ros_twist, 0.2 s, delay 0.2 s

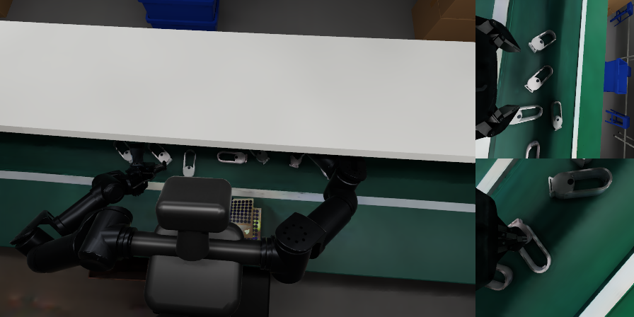R 437 -337 36, -1 1 -100, 63 -77 -1, 0. L 329 301 133, 57 5 -82, 9 -100 0, 106. Camera 4 -113 1311, 30 4 -95, 7 -100 -2

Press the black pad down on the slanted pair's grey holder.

right_twist: {linear: {x: 0.001, y: 0.002, z: 0.066}, angular: {x: -0.04, y: -0.04, z: 0.05}}
right_gripper: {position: 0.026}
left_twist: {linear: {x: 0.000, y: 0.000, z: 0.000}, angular: {x: 0.00, y: 0.00, z: 0.00}}
left_gripper: {position: 0.106}
